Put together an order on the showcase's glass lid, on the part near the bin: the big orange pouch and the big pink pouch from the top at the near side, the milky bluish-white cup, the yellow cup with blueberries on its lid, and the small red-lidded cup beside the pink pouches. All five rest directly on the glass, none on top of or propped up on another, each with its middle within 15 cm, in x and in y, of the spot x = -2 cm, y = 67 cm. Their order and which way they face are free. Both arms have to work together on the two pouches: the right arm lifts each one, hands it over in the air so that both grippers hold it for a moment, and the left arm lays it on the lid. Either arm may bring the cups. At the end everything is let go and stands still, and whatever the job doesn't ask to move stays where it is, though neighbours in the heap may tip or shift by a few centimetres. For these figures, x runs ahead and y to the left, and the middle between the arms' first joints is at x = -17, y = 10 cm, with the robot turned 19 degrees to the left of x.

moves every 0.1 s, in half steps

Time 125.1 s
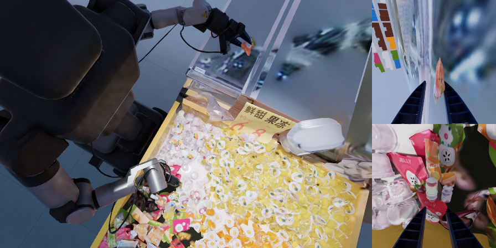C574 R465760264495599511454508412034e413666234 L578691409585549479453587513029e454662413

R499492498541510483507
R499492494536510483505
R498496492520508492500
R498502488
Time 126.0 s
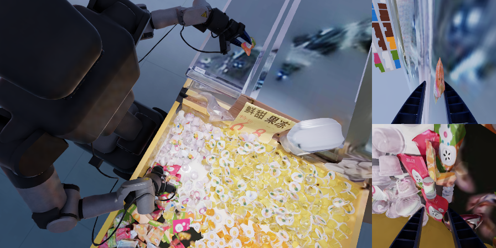C574 R465760264505595532451530418040e405664230 L578691409585549479453587513029e454662413

R499522507
R499522507
R500512504500498500460
R501504502500498500460
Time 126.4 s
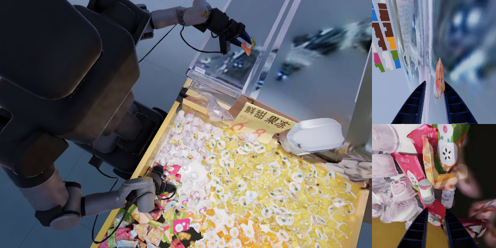C574 R465764265505595532451530418021e406665232 L578691409585549479453587513029e454662413

R504500503500500500476
R498502501498500501483
R498502501498500501484
R497502499500500500485
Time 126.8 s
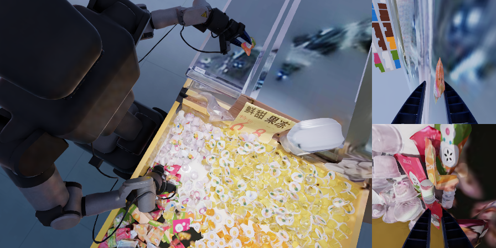C574 R466763265505595532451530418015e406665232 L578691409585549479453587513029e454662413

R497502499500498500486
R496504500
R495504498
R495504498
R495504498
R495504498
R495504498
R495504498
R495504498
R495504498
R495504498
R495504498
R495504498
R495504498
R495504498
